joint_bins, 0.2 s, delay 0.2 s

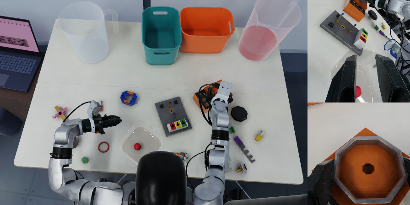R joints -55 -28 -3 35 30 42 -15, 467 -258 74, 84 -21 -50, -25 -97 -1, 72. L joints -24 62 6 3 -66 58 -59, 280 157 154, 34 -90 -26, -65 -43 63, 20. Camera -16 21 990, 41 1 -91, 5 -100 1

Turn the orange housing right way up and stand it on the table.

129 128 128 127 128 127 128 255 128 128 128 128 128 128 128 67
